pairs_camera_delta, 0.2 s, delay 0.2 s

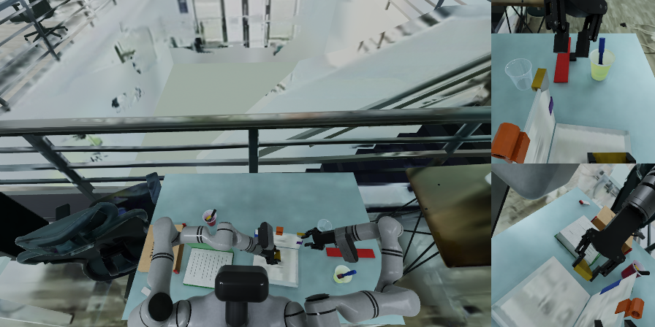R 254 321 973, -72 34 61, -39 -92 4, 30. L 134 396 1004, 65 47 60, 0 79 -62, 35. Camera 1233, -3 -62 -78

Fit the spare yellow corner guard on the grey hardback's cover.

R: position x=-28 y=+3 z=-7 rotation rx=+9.7 ry=-7.4 rz=-5.4 grip=-1 | L: position x=-33 y=-43 z=-30 rotation rx=-0.5 ry=+9.9 rz=-6.3 grip=-35
